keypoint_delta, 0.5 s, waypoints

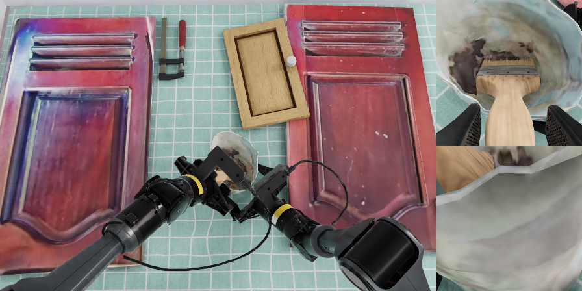R 56 907 232, -57 44 69, 77 0 64, 100. L 0 804 211, 41 83 38, 69 0 -73, 43. Camera 933, 0 94 33, 100 0 0

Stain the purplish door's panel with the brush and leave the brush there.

R500500500504502503496502496 L500500500493500508507500492
